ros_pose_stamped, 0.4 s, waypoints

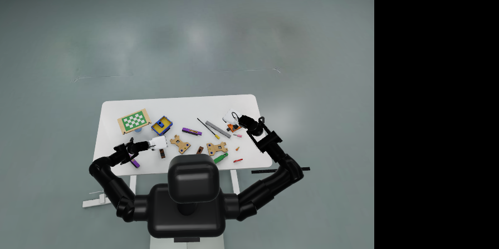R 458 -256 253, -10 14 -98, 81 58 0, 53, tips -45 112 187, -44 183 203, -49 123 148, -68 130 138, -88 137 128. L 408 168 31, -1 0 -100, 29 -96 -1, 24, tips 36 111 189, 39 173 200, 43 125 148, 65 130 140, 85 134 133. Camera -90 -7 1309, 47 0 -88, -1 -100 0
right_pose: {position: {x: 0.4581, y: -0.2562, z: 0.2531}, orientation: {x: -0.457, y: -0.885, z: -0.038, w: 0.079}}
right_gripper: {position: 0.0533}
right_thumb: {thumb_x: -0.0447, thumb_y: 0.1122, thumb_z: 0.1875}
right_index: {index_x: -0.0444, index_y: 0.1833, index_z: 0.2027}
right_middle: {middle_x: -0.0492, middle_y: 0.1234, middle_z: 0.1485}
right_ring: {ring_x: -0.0683, ring_y: 0.1300, ring_z: 0.1377}
right_little: {little_x: -0.0875, little_y: 0.1368, little_z: 0.1278}
left_pose: {position: {x: 0.4079, y: 0.1679, z: 0.0307}, orientation: {x: -0.990, y: -0.144, z: 0.004, w: 0.002}}
left_gripper: {position: 0.0240}
left_thumb: {thumb_x: 0.0361, thumb_y: 0.1113, thumb_z: 0.1891}
left_index: {index_x: 0.0391, index_y: 0.1732, index_z: 0.2002}
left_middle: {middle_x: 0.0433, middle_y: 0.1250, middle_z: 0.1476}
left_ring: {ring_x: 0.0646, ring_y: 0.1302, ring_z: 0.1405}
left_little: {little_x: 0.0854, little_y: 0.1342, little_z: 0.1330}

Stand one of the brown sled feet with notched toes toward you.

right_pose: {position: {x: 0.4580, y: -0.2561, z: 0.2531}, orientation: {x: -0.457, y: -0.885, z: -0.038, w: 0.079}}
right_gripper: {position: 0.0507}
right_thumb: {thumb_x: -0.0447, thumb_y: 0.1121, thumb_z: 0.1875}
right_index: {index_x: -0.0443, index_y: 0.1835, index_z: 0.2027}
left_pose: {position: {x: 0.4135, y: 0.1506, z: 0.0299}, orientation: {x: -0.998, y: -0.066, z: 0.001, w: 0.002}}
left_gripper: {position: 0.0000}
